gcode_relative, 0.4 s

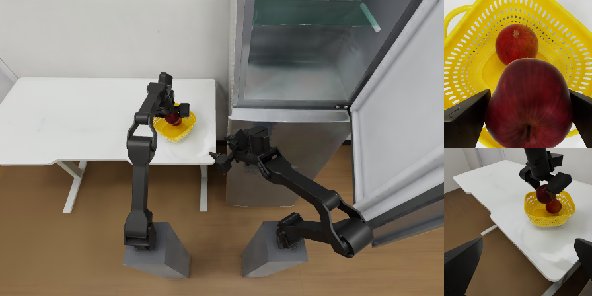R 288 -11 279, 52 76 -39, 79 -60 -11, 86. L 554 210 133, 29 -3 -95, -3 -100 2, 65. Camera -161 8 964, 54 -3 -84, -2 -100 3

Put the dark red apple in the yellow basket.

T2 G91 G1 X-1.2 Y4.1 Z-1.8 A0.8 B0.7 C-1.0 S57.9
